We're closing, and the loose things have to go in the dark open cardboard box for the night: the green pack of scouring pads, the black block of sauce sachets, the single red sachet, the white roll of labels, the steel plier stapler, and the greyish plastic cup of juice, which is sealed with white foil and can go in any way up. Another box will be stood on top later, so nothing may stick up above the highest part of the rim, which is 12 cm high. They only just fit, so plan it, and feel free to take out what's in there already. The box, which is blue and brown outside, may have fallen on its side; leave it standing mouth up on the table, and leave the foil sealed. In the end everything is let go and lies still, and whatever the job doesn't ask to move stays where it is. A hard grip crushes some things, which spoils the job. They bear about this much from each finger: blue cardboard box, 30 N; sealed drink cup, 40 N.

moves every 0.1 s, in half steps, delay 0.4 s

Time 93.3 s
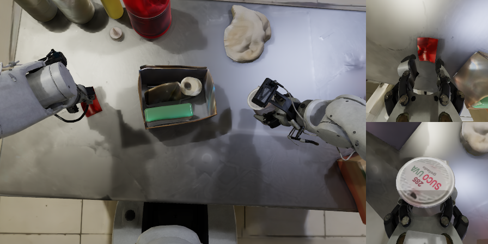C585 R563700278451582529555503584067e612584217 L431703281497600508592500538045e408579235

R491498497517498528490
R491500497516496526490
R491500497516496526490
R493500495516496526490
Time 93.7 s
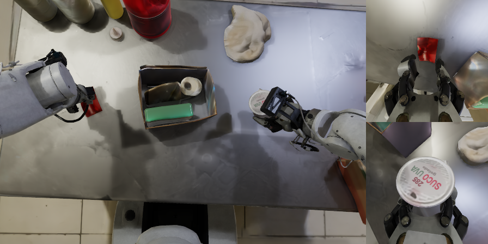C585 R561699276438569536552502585067e618589213 L431703281497600508592500538045e408579235

R493502495517496528490
R495502497514498522490
R497504496511498516490
R496500499508500509490
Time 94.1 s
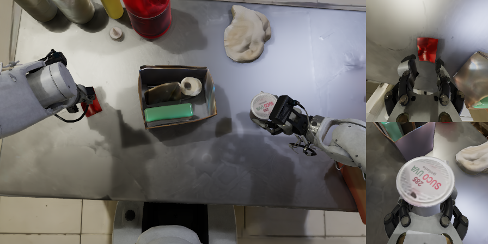C585 R559698276423549542548501588067e621598211 L431703281497600508592500538045e408579235

hold
hold
R498498502
hold
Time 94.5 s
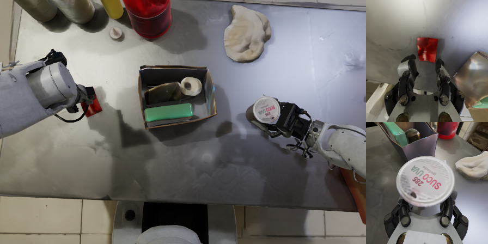C585 R558699275418536544547499588067e621604212 L431703281497600508592500538045e408579235

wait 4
R500508502498500502490
R500516502
R500520500496498501490
R500514498e485500521
R500510500e484496523
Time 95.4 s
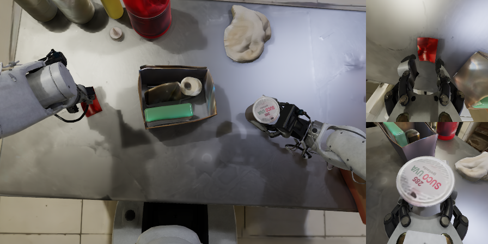C585 R558699276417535545547499588067e620605213 L431703281497600508592500538045e408579235

R500514498
R500510500
R500512498498500500490
R500510500
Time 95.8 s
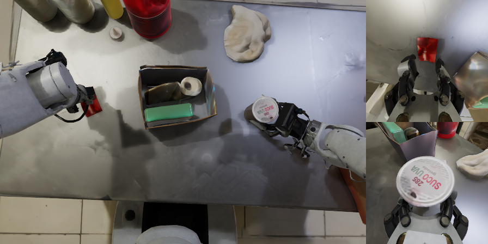C585 R557702275417535543547501588067e618607215 L431703281497600508592500538045e408579235

R500508500e485498519
R500504500e487494516
hold
hold
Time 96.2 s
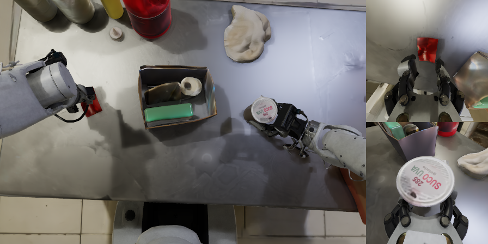C585 R558704276417535544547501588067e617608218 L431703281497600508592500538045e408579235

hold
R500500502500500498540
R500500500500500498540
R500500500500500500538
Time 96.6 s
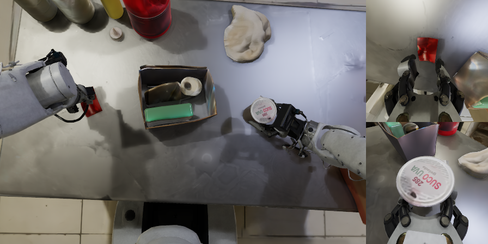C585 R557704275417535543547502588067e615607219 L431703281497600508592500538045e408579235

R501504496498500500518
R501504496498500498505
R500502498
hold
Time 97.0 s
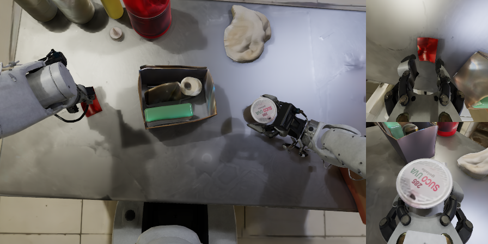C585 R557704276417535544547501588099e615607219 L431703281497600508592500538045e408579235

hold
R508490497497500492500
R513480494493498485500
R517464493490498475500
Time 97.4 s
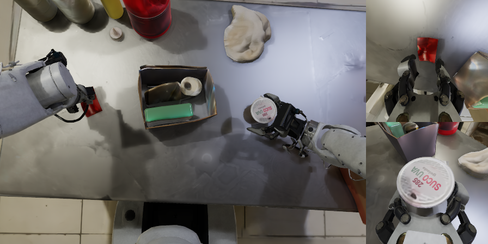C585 R557704275417536543547502588110e616606219 L431703281497600508592500538045e408579235

R521456490487498470500
R519450495487500470500
R516454497486500468500
R508458497486498468500
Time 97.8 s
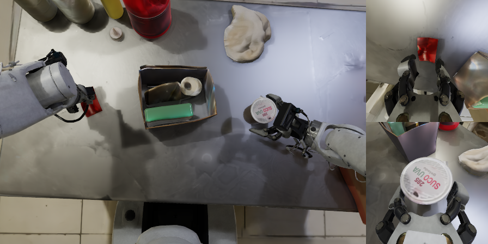C585 R560702274422547540546502589110e616599217 L431703281497600508592500538045e408579235

R504462497486496468500
R500470500486496468500
R498476502486496466500
R494480501484496466500
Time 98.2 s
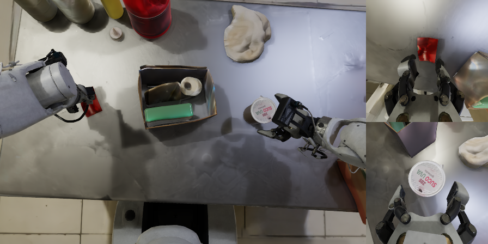C585 R564694272435568534547501588110e615582214 L431703281497600508592500538045e408579235

R488480502485496468500
R488480504486496468500
R490482504486496466500
R490482504484496466500
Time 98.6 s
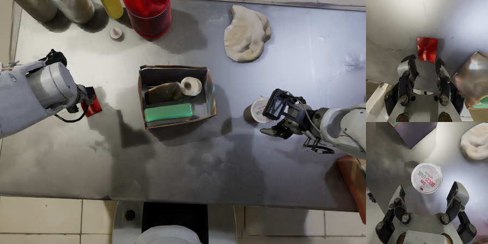C585 R565690272453585524546500589110e605569216 L431703281497600508592500538045e408579235

R491482506484496466500
R491482508486496468500
R491484506486496468500
R492488501489496473500
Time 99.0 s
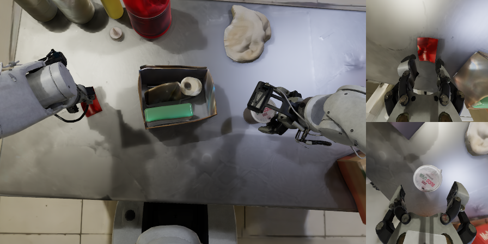C585 R563687272475596513545500589110e590562221 L431703281497600508592500538045e408579235

R492492501491496481500
R496496501494498491500
hold
hold
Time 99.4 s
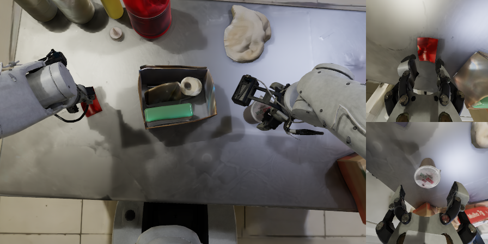C585 R562683273496600504543498590110e577558224 L431703281497600508592500538045e408579235

hold
R502524498500500498491
R502542500500500498491
R502544498498500500493
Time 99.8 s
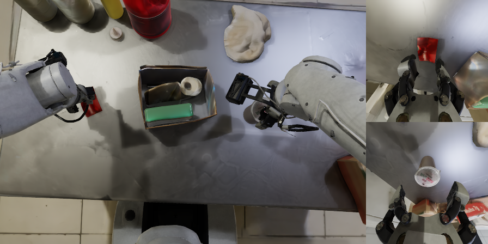C585 R562683273500600501542499591110e573559226 L431703281497600508592500538045e408579235

R502534500
R502528500
R502524500
R502518500
R502516500
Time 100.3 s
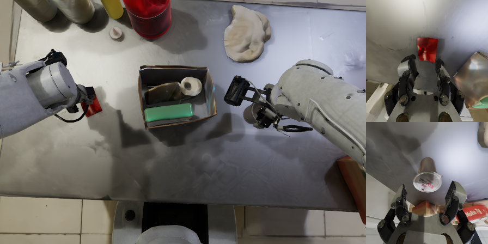C585 R562690273500600501542499591101e573562229 L431703281497600508592500538045e408579235

R500514500
R502514500
R502514502
R502512500
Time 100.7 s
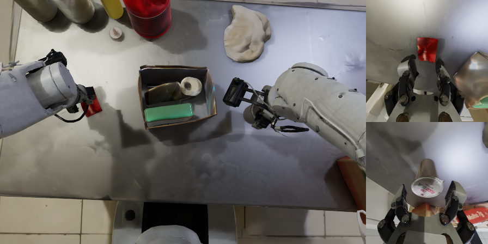C585 R562694273500600501542499591101e573565231 L431703281497600508592500538045e408579235

R500506500
hold
hold
hold
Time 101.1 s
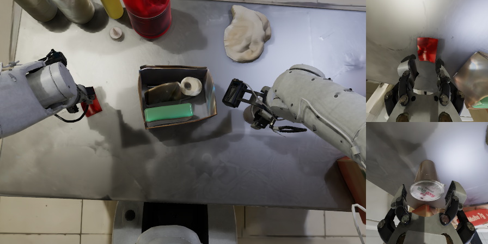C585 R562696273500600501542499591101e573567232 L431703281497600508592500538045e408579235

R502502500500512500500
R502500500500526500500
R504500499500528500500
R502500500500526500500
R502500500500516500500
hold
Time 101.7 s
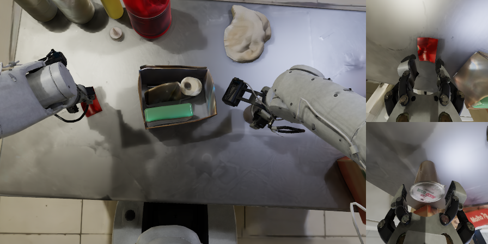C585 R562696273500600501551499586101e573567232 L431703281497600508592500538045e408579235

hold
hold
R500500498500500500460
R500500498500500500460
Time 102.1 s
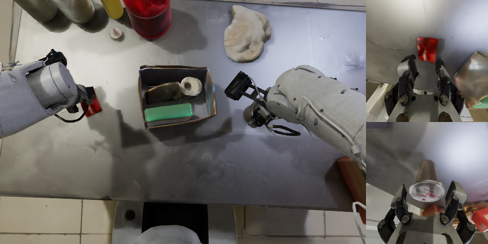C585 R562696273500600501560499580101e573567232 L431703281497600508592500538045e408579235

R500500498500500500460
R500500500500500500460
R498500500500500500460
R498500500500500500460
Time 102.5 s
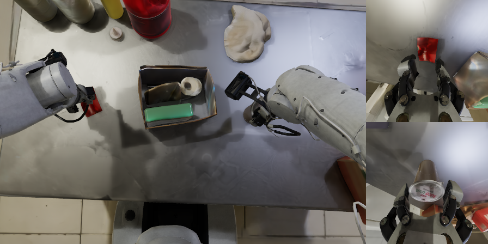C585 R562696273500600501560499580082e573567232 L431703281497600508592500538045e408579235

R498476500
R498450500
R495426507502496500490
R489416510502494500490
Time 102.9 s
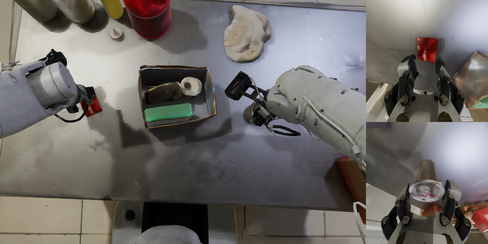C585 R562696273501600501560499580082e573566231 L431703281497600508592500538045e408579235

R479402510502490502490
R471392511504484501490
R454402516506476501490
R440418516504470501490
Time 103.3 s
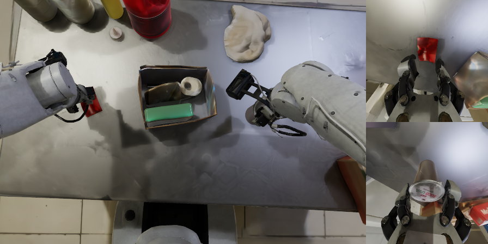C585 R561685272501600499559500581082e573560226 L431703281497600508592500538045e408579235

R430452516504464501490
R428476518504462501490
R425492513502462502490
R427496512502464502490
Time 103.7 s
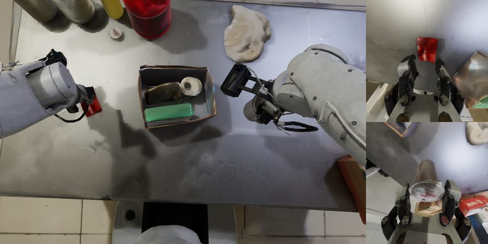C585 R553667273499600500545500589082e571552220 L431703281497600508592500538045e408579235

R427494510502464502490
R433492511502466502490
R453494508502478502490
R463494508502484502490e500512512
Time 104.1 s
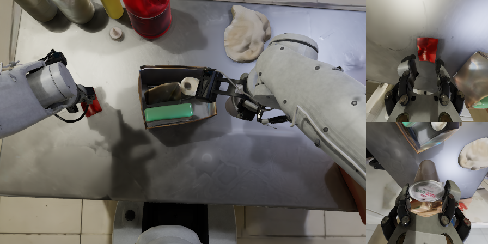C585 R539664276498600502520499598082e566552220 L431703281497600508592500538045e408579235

R465494508500482500490e504512513
R464492506500484502490
R473494507500486502490
R479496506500490502490
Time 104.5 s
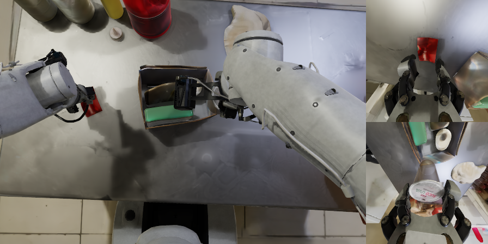C585 R529663277498600503502497600082e562553222 L431703281497600508592500538045e408579235

R481496505502492502490
R484496503502492500490
R484496503500494500490
R485496505500494500490e510510511
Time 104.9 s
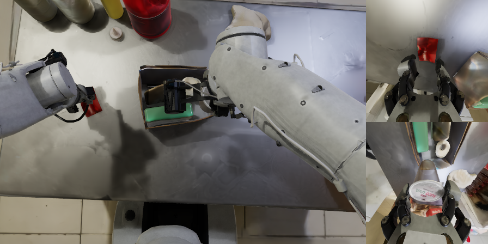C585 R523662278497600502492498600082e562555224 L431703281497600508592500538045e408579235

R487494506500494500490e514512510
R487496504500494502490
R492496503
R496498503
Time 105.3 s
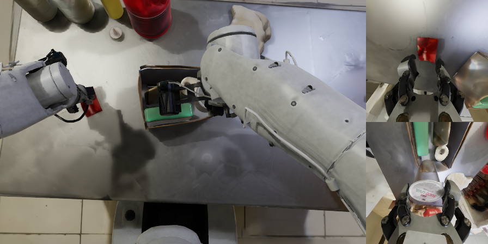C585 R521662278497600502487498599082e562556225 L431703281497600508592500538045e408579235

hold
hold
hold
hold
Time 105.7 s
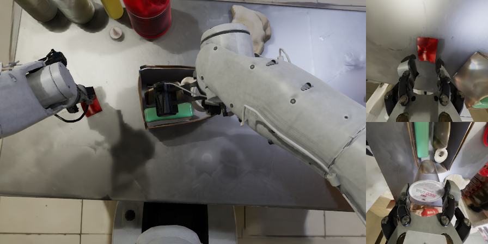C585 R519661278497600502485498599082e563558226 L431703281497600508592500538045e408579235

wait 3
R505522503498500500490
R507546505494498499490
R507568505492498499490
R503576504490500500490
R500548500492502499490
R500548500494500499490e506542525
R499558504494500501490e507552529
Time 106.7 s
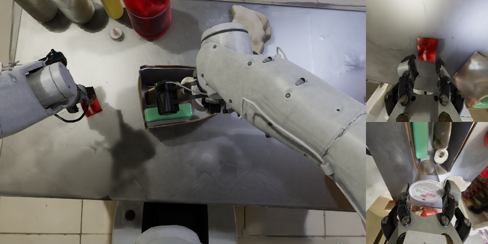C585 R520668280496600499483500599082e562562229 L431703281497600508592500538045e408579235

R498550498494500501490
R500540498494500501490
R498540500
R500542500496500499490
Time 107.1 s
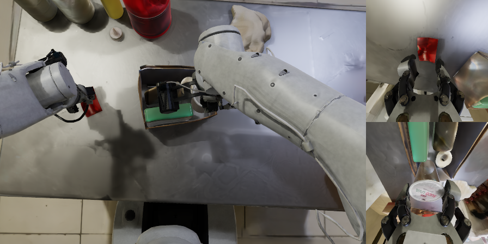C585 R519679281496600494483505598082e562570235 L431703281497600508592500538045e408579235

R500530498
R500524500
R500522500498500500490e508524509
R502520498e510524509
